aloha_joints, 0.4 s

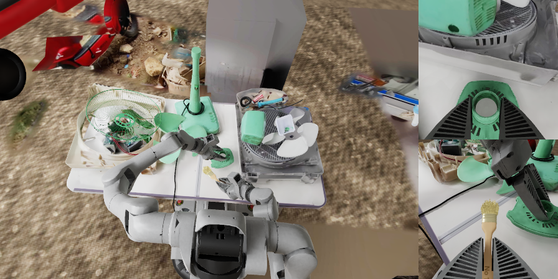R joints -114 -12 -16 -149 -36 -60 57, 359 -2 74, 48 57 -67, 76 -65 -1, 15. L joints 44 47 56 -107 -36 47 -30, 529 -10 57, 25 -62 -75, -93 -37 0, 48. Camera -179 27 1293, 54 3 -84, 8 -100 2
[0.773, 0.822, 0.979, -1.862, -0.627, 0.822, -0.524, 0.40, -1.986, -0.210, -0.280, -2.598, -0.630, -1.047, 0.991, 0.12]

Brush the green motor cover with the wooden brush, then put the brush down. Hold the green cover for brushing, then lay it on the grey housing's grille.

[0.765, 0.878, 0.959, -1.920, -0.647, 0.829, -0.561, 0.04, -1.831, -0.444, -0.063, -2.623, -0.441, -1.089, 1.269, 0.00]
